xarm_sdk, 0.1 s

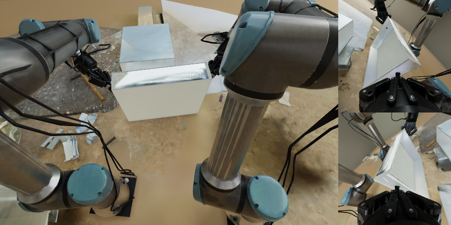R 438 -113 243, -65 50 -58, 76 37 -54, 0. L 360 279 244, -39 -72 -58, -85 3 53, 0. Camera -111 -8 766, 58 7 -81, 8 -100 -3
right.set_servo_cartesian([438.2, -113.2, 242.6, -137.1, -38.2, 86.0])
right.set_gripper_position(0)
left.set_servo_cartesian([359.7, 279.4, 244.3, 137.7, -38.2, -62.6])
left.set_gripper_position(0)

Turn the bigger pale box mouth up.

right.set_servo_cartesian([434.8, -110.6, 247.3, -155.9, -40.9, 97.5])
right.set_gripper_position(1)
left.set_servo_cartesian([364.9, 276.1, 252.0, 155.8, -40.9, -75.1])
left.set_gripper_position(5)
